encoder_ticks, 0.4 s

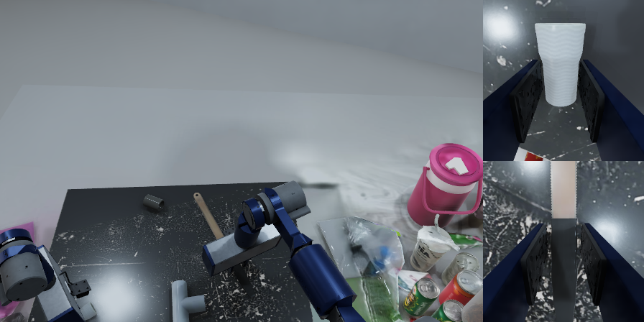R joints -54 119 75 -47 -12 76 -1, 481 31 18, 20 13 -97, 50 -86 -1, 26. L joints -102 -59 136 -120 -31 103 -4, 340 355 20, 0 0 -100, -77 -63 0, 29. Camera 38 -15 882, 66 4 -75, 6 -100 -1
1431,3397,2901,1514,1908,2915,2040,26,888,1378,3599,684,1699,3219,2004,29

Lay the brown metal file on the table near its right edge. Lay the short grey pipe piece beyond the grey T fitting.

1431,3397,2902,1517,1908,2909,2040,0,892,1377,3600,683,1703,3216,2005,0
